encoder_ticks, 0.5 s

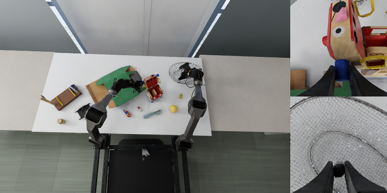R joints -8 134 -113 21 51 -57, 566 -337 92, 46 19 -87, 58 -81 13, 15. L joints -25 111 -81 -52 34 70, 431 15 164, 38 -63 -68, -86 -51 -1, 20. Camera 0 0 1108, 32 -2 -95, 3 -100 3
1953,3573,759,2288,2626,1396,15,1766,3306,1131,1453,2438,2845,20

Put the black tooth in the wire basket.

1930,3670,660,2285,2590,1440,0,1764,3309,1123,1468,2450,2835,0
